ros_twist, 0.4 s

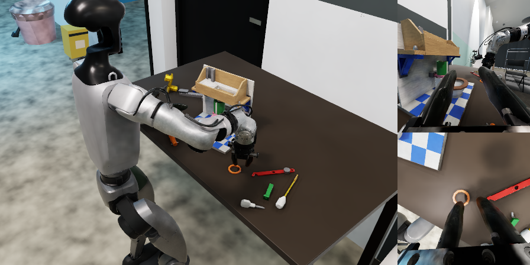R 303 -234 40, 18 19 -97, 70 -72 -1, 24. L 253 30 116, 58 -75 32, -81 -58 9, 40. Camera -293 -829 783, 47 65 -60, 81 -58 0

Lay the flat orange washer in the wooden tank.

right_twist: {linear: {x: 0.003, y: 0.006, z: -0.024}, angular: {x: 0.00, y: 0.00, z: 0.00}}
right_gripper: {position: 0.023}
left_twist: {linear: {x: 0.000, y: 0.000, z: 0.000}, angular: {x: 0.00, y: 0.00, z: 0.00}}
left_gripper: {position: 0.040}
